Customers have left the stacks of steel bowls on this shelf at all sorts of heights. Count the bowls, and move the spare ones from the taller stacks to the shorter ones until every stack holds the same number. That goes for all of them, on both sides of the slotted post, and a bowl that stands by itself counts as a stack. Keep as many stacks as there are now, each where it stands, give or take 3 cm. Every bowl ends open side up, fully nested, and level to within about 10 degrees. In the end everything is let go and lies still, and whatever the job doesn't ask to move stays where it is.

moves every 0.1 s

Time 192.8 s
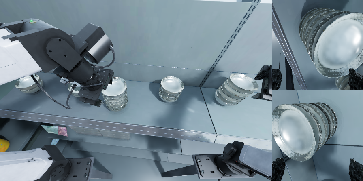C550 R622581321518587546472549418080 L473585313513594530529467590080

R506521516500497503500 L497512506502499504500
R504520515500496503500 L497510506503499503500
R503522514500496504500 L496511506503499503500
R502521513499496504500 L495510506503499503500
R501519512499496504500 L494507506503499503500
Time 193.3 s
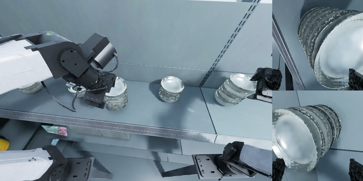C550 R624585324518587547472550418080 L474590315513594530529467590080

R500517512499496504500 L494506506503499503500
R500518511499496504500 L494506505502499504500
R499519510499497504500 L494507504502499504500
R499518509499497504500 L493506504502499504500
R498515508499497504500 L492503503502499504500
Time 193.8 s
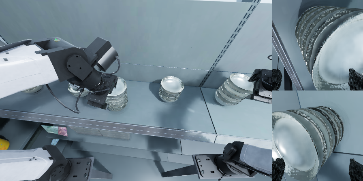C550 R625588326518586547472551418080 L475593316513594531529466590080

R498512507498497504500 L492500502502499504500
R497512506498497504500 L492499502502499504500
R496512505498497505500 L491499501502499504500
R496511505498497505500 L491499501502499504500
R496511505498497505500 L491499501502499504500
R496512505498497505500 L490499501502499504500
R496511505498497505500 L490500500502499504500
R496511505498497505500 L490500500502499504500
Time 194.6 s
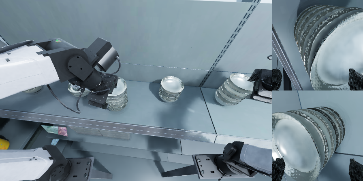C550 R626588327519586548472551419080 L476593316514594531529466589080

R496511505498497505500 L490499500502499504500
R496511505498497505500 L491498501502499504500
R496511505498497505500 L491497501502499504500
R496509504498497504500 L491497501502499504500
R497504503500498502500 L491497501502499504500
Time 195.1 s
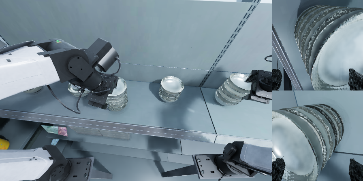C550 R625591327515587546471548417080 L476593316514594531529466589080

R499501501 L491497501502499504500
L491498501502499504500
L491498500501500504500
L493498499
L494498499
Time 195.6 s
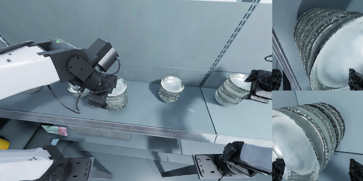C550 R625591328514587547472549418080 L475593317512594532529465589080

L494498499
L494498498
L494498498
L494498498
L494498498
L494498498
